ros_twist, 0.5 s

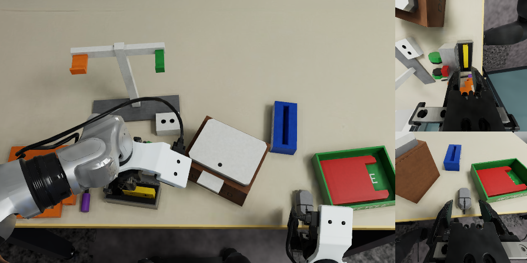R 233 -226 30, 87 -8 -49, -9 -100 1, 57. L 282 106 95, -2 -3 -100, -99 15 1, 23. Camera 78 -9 677, 46 -1 -89, -1 -100 0

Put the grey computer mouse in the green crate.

right_twist: {linear: {x: 0.026, y: -0.003, z: -0.017}, angular: {x: 0.01, y: 0.00, z: 0.00}}
right_gripper: {position: 0.057}
left_twist: {linear: {x: 0.000, y: 0.000, z: 0.000}, angular: {x: 0.00, y: 0.00, z: 0.00}}
left_gripper: {position: 0.023}
